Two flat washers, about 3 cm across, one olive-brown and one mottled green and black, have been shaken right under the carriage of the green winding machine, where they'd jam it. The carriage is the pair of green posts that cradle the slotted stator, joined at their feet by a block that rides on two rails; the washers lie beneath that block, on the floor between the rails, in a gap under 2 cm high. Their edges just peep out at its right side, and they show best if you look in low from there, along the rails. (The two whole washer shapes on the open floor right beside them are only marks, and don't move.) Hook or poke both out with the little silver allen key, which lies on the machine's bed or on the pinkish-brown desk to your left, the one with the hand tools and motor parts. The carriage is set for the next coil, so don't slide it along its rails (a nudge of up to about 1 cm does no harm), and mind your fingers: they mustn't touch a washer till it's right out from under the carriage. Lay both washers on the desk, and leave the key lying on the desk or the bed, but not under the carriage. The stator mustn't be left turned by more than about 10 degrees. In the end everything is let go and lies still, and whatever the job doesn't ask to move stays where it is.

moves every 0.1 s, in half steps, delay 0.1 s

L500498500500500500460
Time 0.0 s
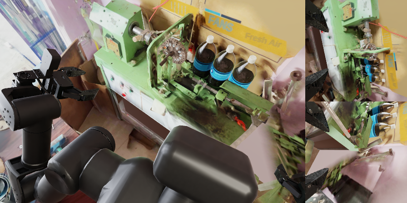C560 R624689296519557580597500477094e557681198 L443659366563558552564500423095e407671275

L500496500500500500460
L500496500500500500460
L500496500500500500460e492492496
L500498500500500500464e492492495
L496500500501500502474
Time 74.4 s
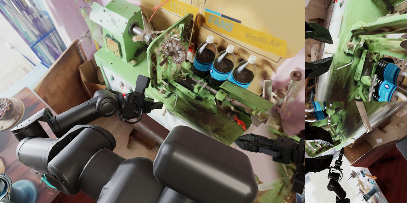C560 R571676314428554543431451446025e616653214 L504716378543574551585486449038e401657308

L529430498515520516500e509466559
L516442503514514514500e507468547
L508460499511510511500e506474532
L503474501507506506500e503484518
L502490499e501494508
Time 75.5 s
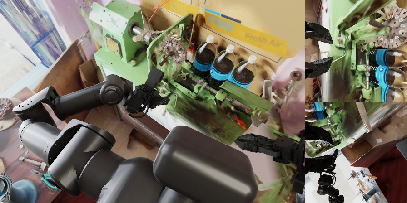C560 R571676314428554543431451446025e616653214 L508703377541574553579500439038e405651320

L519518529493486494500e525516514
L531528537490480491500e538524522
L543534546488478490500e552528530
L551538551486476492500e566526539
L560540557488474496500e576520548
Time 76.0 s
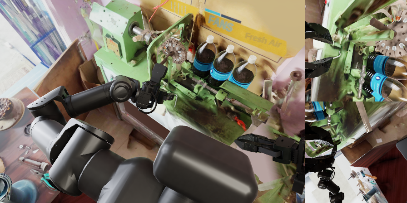C560 R571676314428554543431451446025e616653214 L516711386537576553588490454038e414654326

L564538557490476497500e584512552
L563532560494478502500e586500553
L555526563498478507500e589490554
L550512565504480509500e588480552
L538502567506480511500e582472548
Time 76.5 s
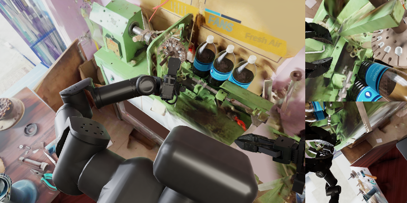C560 R571676314428554543431451446025e616653214 L529719401523580556596490474038e434655337

L527490567509482512500e573466541
L517484562511486511500e559466533
L510480550510490509500e543472524
L503486531507494506500e526482514
L503492514e513492506
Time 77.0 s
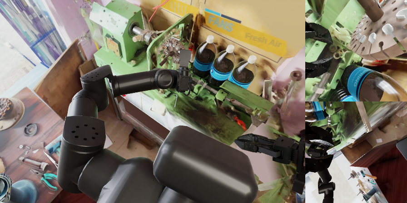C560 R571676314428554543431451446025e616653214 L533716414510577563599500486038e447649345

hold
hold
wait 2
L504510505503500501500
L509518512504500500500
L511520511504500499500
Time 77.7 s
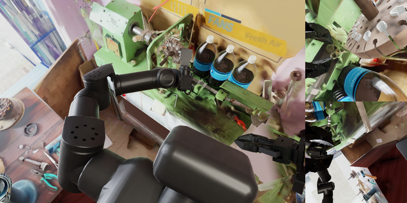C560 R571676314428554543431451446025e616653214 L534717416509576565599500486038e449649345

L508520510504498499500
L506518511
L507518508503500501500
L505514509504500500500
L507514506
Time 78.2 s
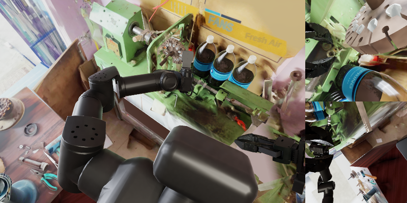C560 R571676314428554543431451446025e616653214 L536721419509573567599500487038e452650344

L504514505
L502512506502500499500
L502510506
L503512503
L504510505502500499500
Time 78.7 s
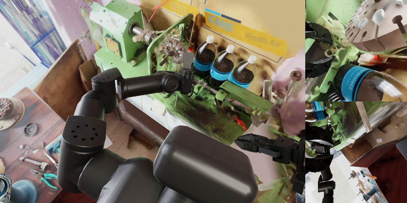C560 R571676314428554543431451446025e616653214 L537723420509573568599500487038e454651344

L503506503
L502506499
L502508499
L502508499
L501508497
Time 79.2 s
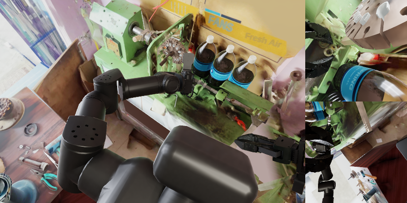C560 R571676314428554543431451446025e616653214 L537725421509572569599500487038e456652344

L504508499
L504508499
L502506499
L502506499
L502506499
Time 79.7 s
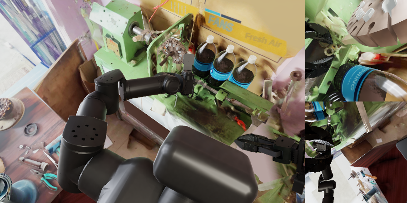C560 R571676314428554543431451446025e616653214 L538726421509572569599500487038e456652343

L504508499
L502508499
L501508497
L502506499
L502506499
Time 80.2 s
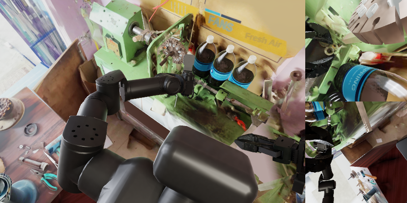C560 R571676314428554543431451446025e616653214 L538727421509572569599500487038e457653343

L502504499
hold
L499504498
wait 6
L499502498501500502479
L499502498501500502479
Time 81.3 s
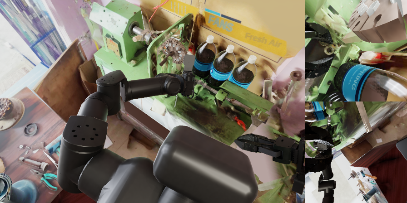C560 R571676314428554543431451446025e616653214 L539727421509571569599500487035e458653343

L501502497500502500483
L500504496498502501492
L499504496498500501492
L499504496498500501492
L499504496
L499504496
L495494493
L491484488
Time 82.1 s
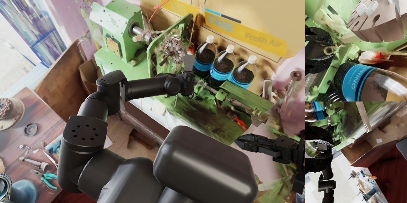C560 R571676314428554543431451446025e616653214 L538726420510572569599500486026e457653343

L489474489
L492466495
L497474499
L495476498
L491472493
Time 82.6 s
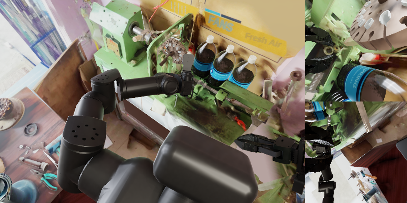C560 R571676314428554543431451446025e616653214 L536722417509572568599501486026e452652344

L488470492
L489470489
L493476492
L497484499
L499492503
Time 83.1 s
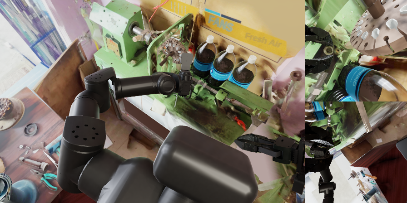C560 R571676314428554543431451446025e616653214 L534718415509572569599501486026e448651344

L500492504
L500492504
L501492504
L501492504
L501494504
L501496504
L501496502
hold
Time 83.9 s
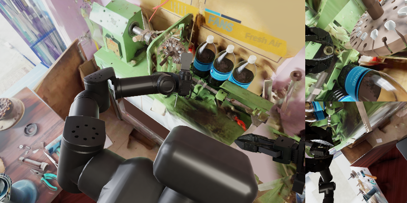C560 R571676314428554543431451446025e616653214 L534717415509572569599500486026e447650344

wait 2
L500494500502502499490e494498500
L499484492504508499490e480488503
L499472479506518500490e462476508
L494464462510526503490e445466508
L488462440510532505490e432456506
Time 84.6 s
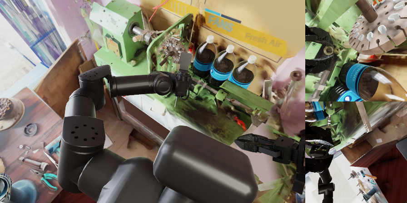C560 R571676314428554543431451446025e616653214 L533712411517569571597501476026e440646345

L480466418506536504490e423450501
L471472400501536504490e416446493
L462478386499534503490e416446487
L460486376494532502490e422450480
L458488377493526503490e429456475
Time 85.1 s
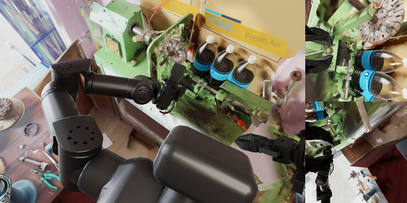C560 R571676314428554543431451446025e616653214 L526705386536569563586503448026e422634343

L465488389492522501490e441464475
L475490409491516499490e456474478
L482494445496508500490e473484485
L493498475e489494493
L499500492
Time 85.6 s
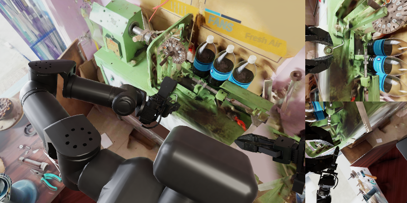C560 R571676314428554543431451446025e616653214 L520703368542572556579500439026e412628339

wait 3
L499504498e499500498
L496514500496498500490e497504497
L489528498492494496490e493510494
L480540499490490497490e491514488
L473556495489488498490e488520485
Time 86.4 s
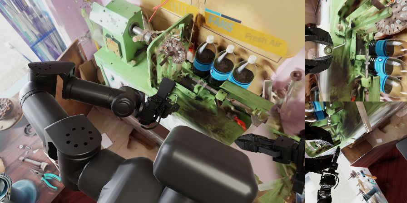C560 R571676314428554543431451446025e616653214 L519707368542573554581497442026e410630337

L466566494485484495490e487524482
L453578490485482495490e480524475
L442586488484480497490e479526472
L430594484484478497490e478526470
L418598481487476499490e475522467
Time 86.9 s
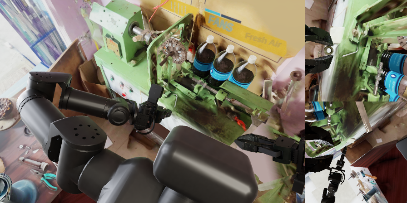C560 R571676314428554543431451446025e616653214 L508724367538576552589485457026e406635332

L404602476485476501490e473520463
L394602469487476500490e470518460
L381598468491476504490e469514458
L370596455491478505490e469508458
L361586454494480507490e469502458
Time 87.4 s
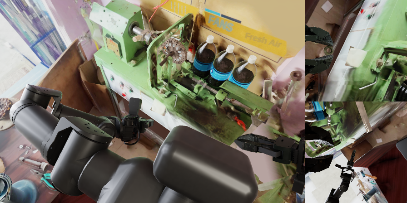C560 R571676314428554543431451446025e616653214 L483746361528580553596482477026e400639322

L352578447495482508490e469498458
L349566444497484510490e470494460
L349556439500488511490e473492461
L352542436500490513490e476488464
L354530435500494513490e477484468
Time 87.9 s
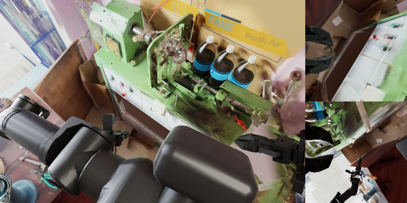C560 R571676314428554543431451446025e616653214 L449760350516581556599488490026e393637313

L363518436502498512490e479482472
L371508440502498512490e482480475
L386498440500500511490e483480478
L399490446502504510490e485478484
L409488451502506510490e488482485
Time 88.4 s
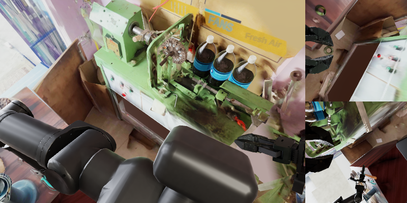C560 R571676314428554543431451446025e616653214 L420760337509580559599495490026e389633308

L424488456501506508490e491484488
L437484464500504506490e493486492
L450486470500504504490e493488494
L466490478e496492495
L478494487e497496497
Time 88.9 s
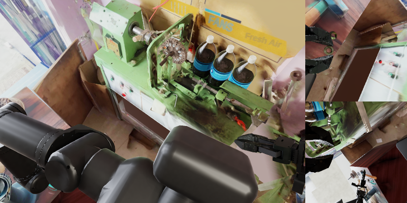C560 R571676314428554543431451446025e616653214 L406757330508580560599500487026e387630305

L489498493e499498498
L495500498
hold
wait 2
L497514499e498510490
L497542499e499530475
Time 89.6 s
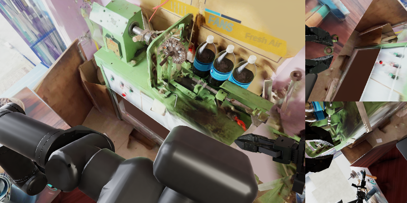C560 R571676314428554543431451446025e616653214 L405757329508580560599500486026e386631304

L499550498e501538470
L501526504e502522482
L501506504
hold
hold
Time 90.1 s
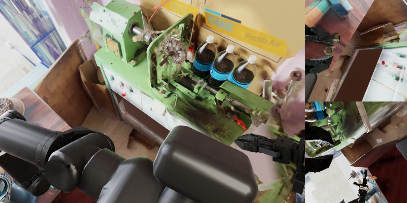C560 R571676314428554543431451446025e616653214 L405763329508580560599500487026e386634301

hold
hold
L500498500500502500515
L500496500500502500515
L498496501500500500512
L500498500500500500505
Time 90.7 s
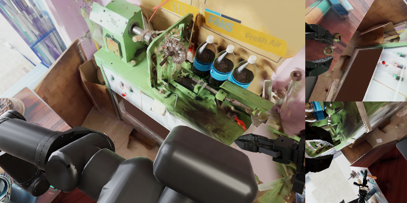C560 R571676314428554543431451446025e616653214 L405763329508580560599500486038e386634301

hold
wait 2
L498478501504500500500e499490503
L496434501511502500500e496470512
L497402499515500499500e495456521
L497420493510500498500e499464520
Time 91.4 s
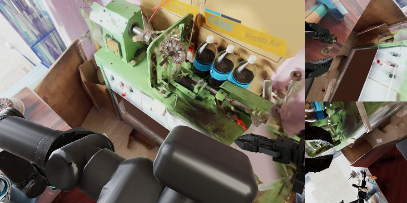C560 R571676314428554543431451446025e616653214 L405751330509575566599501486039e386631302

L500466489e499484509
L498492494
hold
hold
hold
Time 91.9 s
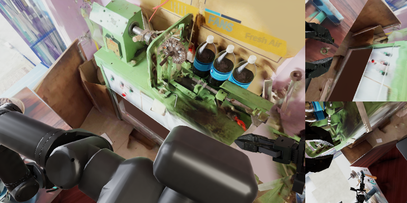C560 R571676314428554543431451446025e616653214 L405747329509574566599500486039e386627304

hold
hold
hold
hold
hold
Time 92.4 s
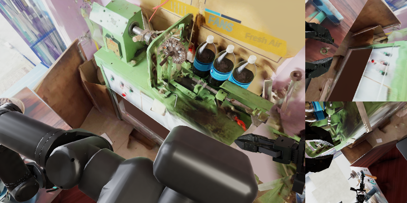C560 R571676314428554543431451446025e616653214 L405747329509574566599500486039e386627304

hold
hold
hold
hold
hold
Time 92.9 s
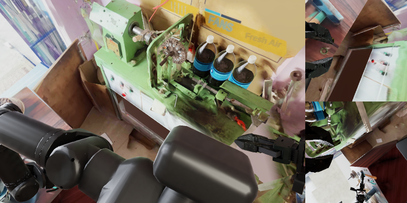C560 R571676314428554543431451446025e616653214 L405747329509574566599500486039e386627304

done
